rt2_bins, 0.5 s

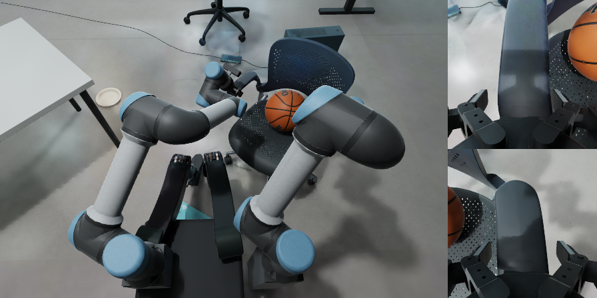R 553 -584 647, 29 -23 -93, -62 -79 0, 85. L 833 -110 626, 40 -34 -85, -66 -75 0, 85. Camera -123 -32 1622, 51 -2 -86, -3 -100 0

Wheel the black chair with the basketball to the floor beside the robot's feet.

0 145 112 124 129 128 129 0 123 122 128 128 128 128 0
